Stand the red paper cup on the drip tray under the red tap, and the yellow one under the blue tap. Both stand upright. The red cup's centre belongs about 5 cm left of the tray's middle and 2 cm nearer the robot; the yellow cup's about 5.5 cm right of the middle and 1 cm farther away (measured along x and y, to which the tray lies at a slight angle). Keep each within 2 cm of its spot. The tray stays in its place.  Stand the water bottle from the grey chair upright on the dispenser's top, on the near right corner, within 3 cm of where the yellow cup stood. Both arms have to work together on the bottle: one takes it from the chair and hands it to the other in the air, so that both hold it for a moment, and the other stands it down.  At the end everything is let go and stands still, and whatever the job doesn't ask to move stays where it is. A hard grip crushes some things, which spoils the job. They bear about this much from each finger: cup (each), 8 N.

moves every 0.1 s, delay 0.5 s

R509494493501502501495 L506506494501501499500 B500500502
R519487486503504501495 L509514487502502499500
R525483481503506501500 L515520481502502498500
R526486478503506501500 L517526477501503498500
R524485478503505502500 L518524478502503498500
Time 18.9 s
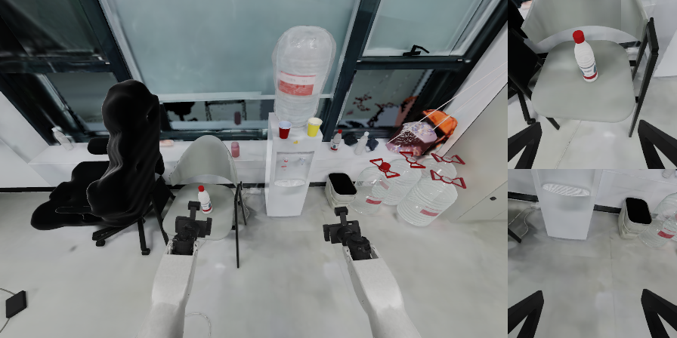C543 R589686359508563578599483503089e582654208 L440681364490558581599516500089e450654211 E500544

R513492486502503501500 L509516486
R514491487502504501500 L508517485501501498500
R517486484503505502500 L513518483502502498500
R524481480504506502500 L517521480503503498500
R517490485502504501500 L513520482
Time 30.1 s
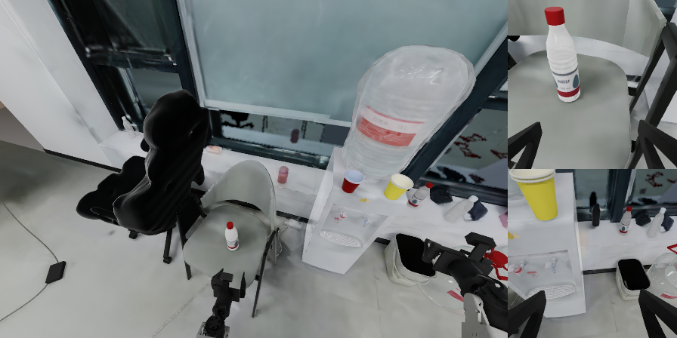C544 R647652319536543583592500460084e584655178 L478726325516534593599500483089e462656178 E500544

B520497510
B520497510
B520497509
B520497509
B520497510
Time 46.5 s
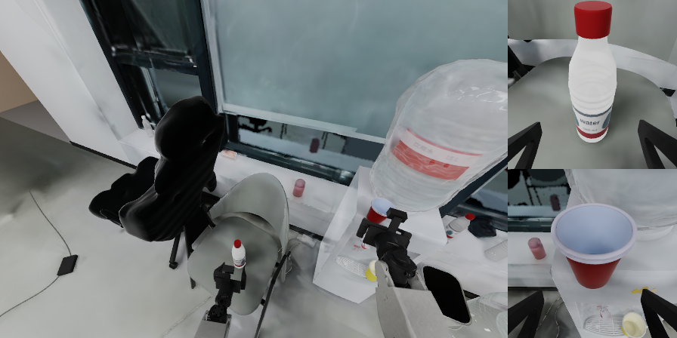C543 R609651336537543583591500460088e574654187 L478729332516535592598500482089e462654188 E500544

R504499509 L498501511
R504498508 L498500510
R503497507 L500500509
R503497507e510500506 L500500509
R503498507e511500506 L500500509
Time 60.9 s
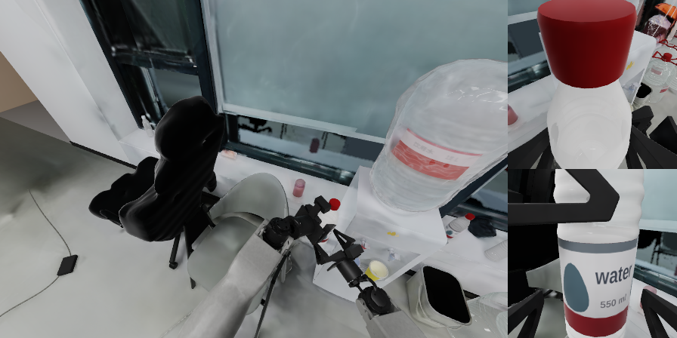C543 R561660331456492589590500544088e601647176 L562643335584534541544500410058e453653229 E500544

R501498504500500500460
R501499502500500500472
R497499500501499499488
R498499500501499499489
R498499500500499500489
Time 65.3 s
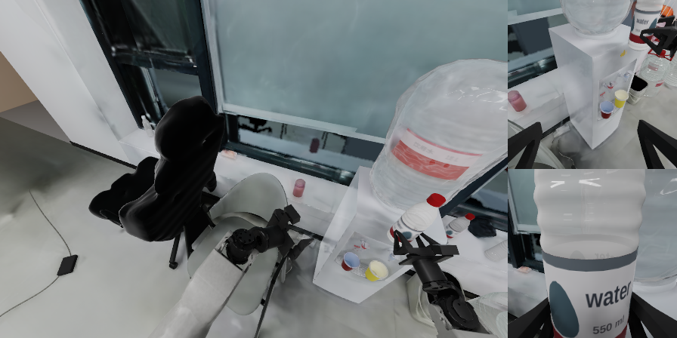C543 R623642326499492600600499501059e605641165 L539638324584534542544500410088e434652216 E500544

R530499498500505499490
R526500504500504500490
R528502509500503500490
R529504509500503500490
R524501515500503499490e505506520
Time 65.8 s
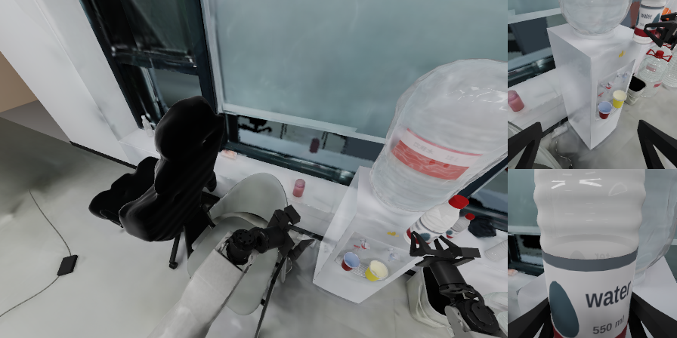C543 R637642324507493599600500493059e606640165 L539638323585534541544499410088e434651216 E500544

R514501520
R508502521
R505501512
R505504508
R505506508
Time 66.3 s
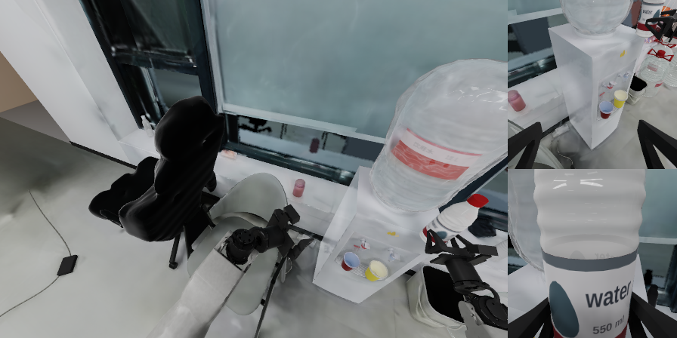C543 R651643326514493599599500486059e609641169 L539638324584534542544500410088e433651216 E500544

R505507509
R504504508
R504501505
R503503503
R502505501
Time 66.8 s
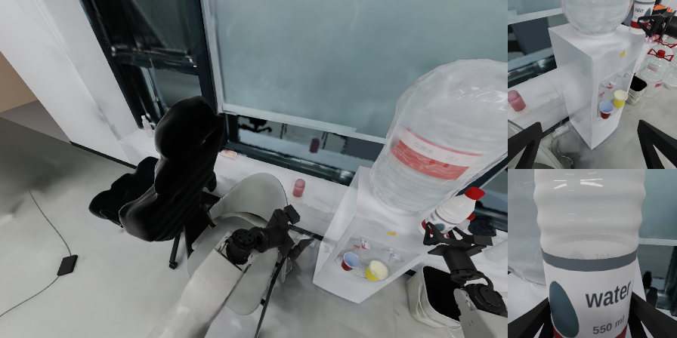C543 R654644333515493599599500485059e610643176 L539638324584534542544500410088e433651216 E500544

R502508501
R502506501
R502504501
R501504500 Le496499503
R501504500 Le496499503
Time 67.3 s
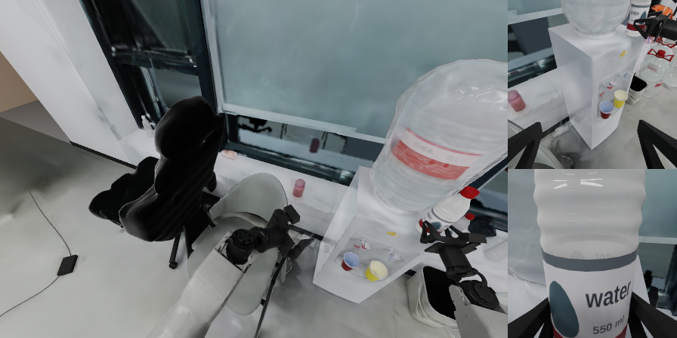C543 R654647335515493599599500485059e611644179 L539638324584534542544500410088e433651216 E500544

R501504500
R501504499
R501504499
R501503500
R501503500
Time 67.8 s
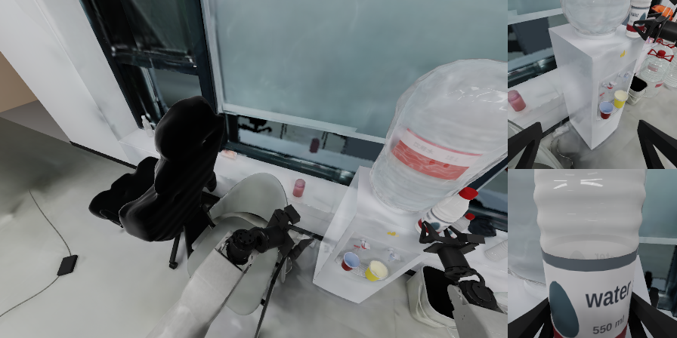C543 R654647336515492598599500485058e611644180 L539638324584534542544500410088e433651216 E500544

hold
hold
R499500500500500500532
R500500500500500500532
R500501500500500501523
R500501500500500501505
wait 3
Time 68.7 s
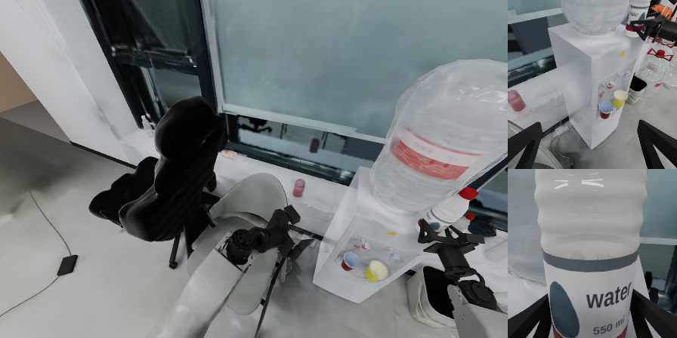C543 R654647336515492599599499485075e611644180 L539638324585534541544500410088e432651217 E500544

R499500490
R497499481
R495497469
R492497463
R493499471
R495497476
R496492479
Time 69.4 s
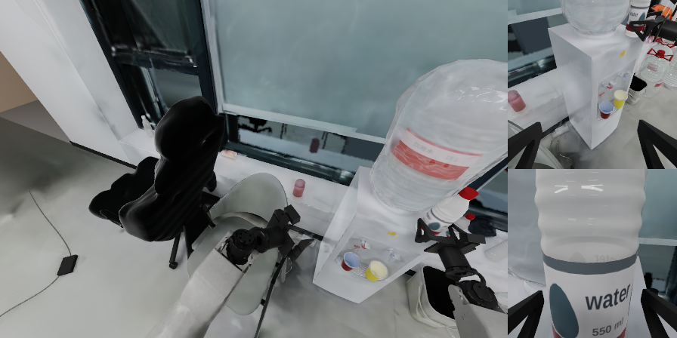C543 R655646335515491599599499485088e610644178 L539638324584534541544500410088e432651217 E500544

R496489481
R497494483
R497498488
R497499490
R498499491
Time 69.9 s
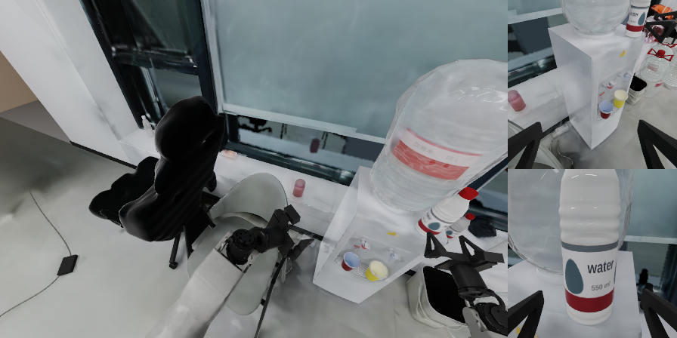C543 R652644321515492599599499485088e607640166 L539638324584534541544500410088e432651217 E500544

R498498491
R498499492
R498498492
R499498492
R499500494
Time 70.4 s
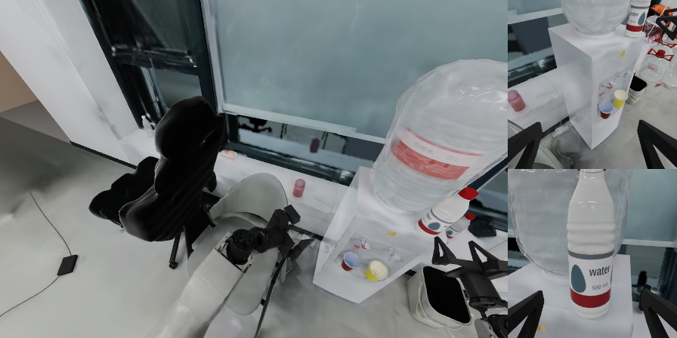C543 R651640315515491598599499485088e606638160 L539638324584534541544500410088e432651217 E500544

R499502497e494501498
R499502498e495502500
hold
hold
hold
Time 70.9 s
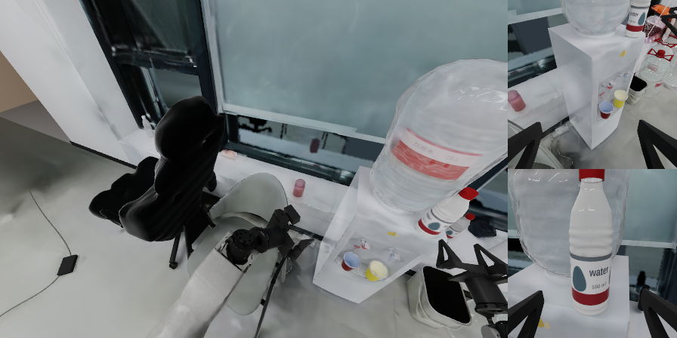C543 R651638312515491598599499485088e605637157 L539638324584534541544500410088e432651217 E500544

hold
hold
hold
hold
hold
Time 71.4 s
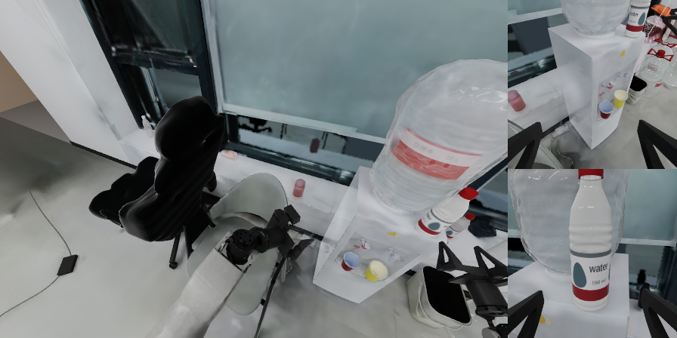C543 R651639311515492598599500485088e604637156 L539638324584534541544500410088e432651217 E500544

hold
hold
hold
hold
hold
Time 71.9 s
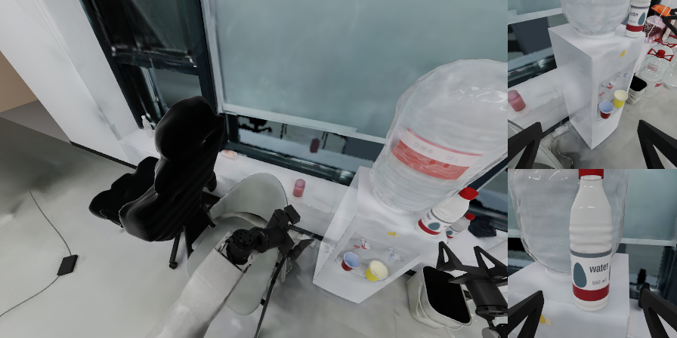C543 R651639311515492599599500485088e604637156 L539638324584534541544500410088e432651217 E500544

hold
hold
